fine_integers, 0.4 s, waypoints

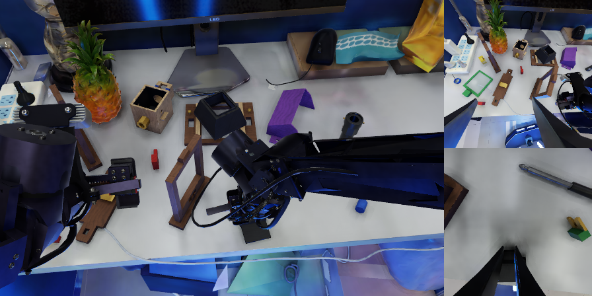R 349 -139 14, 28 -1 -96, -3 -100 0, 17. L 366 102 209, 74 -13 -66, -16 -99 1, 88. Camera 71 -12 607, 59 -15 -80, -25 -97 0
34899,-13876,1432,31077,-491,4449,1730,36571,10218,20943,27844,-2144,12637,8780

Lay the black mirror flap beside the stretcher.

35338,-10667,13644,31168,3240,4419,0,28085,16883,16730,25857,-6730,12074,8780
